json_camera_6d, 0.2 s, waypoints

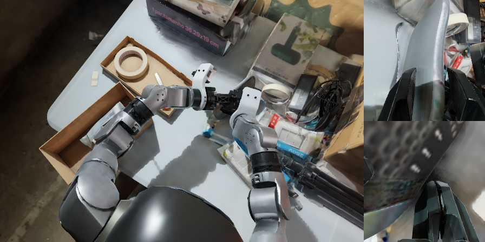R 163 -24 757, 6 -26 96, 96 29 2, 0. L 132 -65 703, 87 -2 50, 49 16 -86, 32. Camera 734, 0 -28 -96
{"right": {"position": [0.163, -0.024, 0.757], "rotation": [0.286, -0.920, -0.267, 0.956, 0.292, 0.018], "gripper": 0.000}, "left": {"position": [0.132, -0.065, 0.703], "rotation": [0.062, -0.987, -0.149, 0.493, 0.160, -0.855], "gripper": 0.032}}

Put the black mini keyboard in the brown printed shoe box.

{"right": {"position": [0.163, -0.024, 0.757], "rotation": [0.286, -0.920, -0.267, 0.956, 0.292, 0.018], "gripper": 0.000}, "left": {"position": [0.128, -0.066, 0.719], "rotation": [0.108, -0.968, -0.227, 0.599, 0.246, -0.762], "gripper": 0.023}}
